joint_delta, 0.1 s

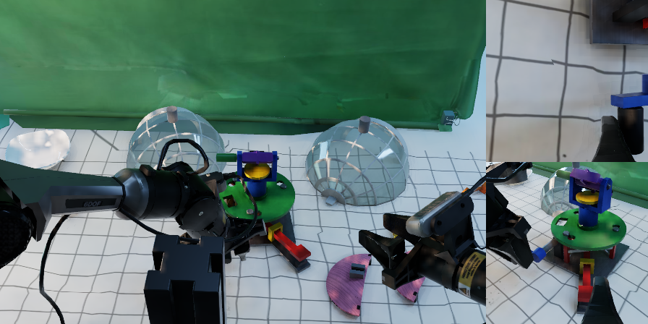R joints -17 72 -18 -76 -60 41, 284 -193 174, 71 66 -26, 68 -73 -1, 43. L joints -44 106 -68 12 33 -63, 331 20 59, 37 -20 -91, 13 -96 26, 31. Camera -228 -36 718, 76 5 -64, 6 -100 0

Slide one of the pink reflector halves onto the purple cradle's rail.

R500500500500500500499 L500491499497516499501
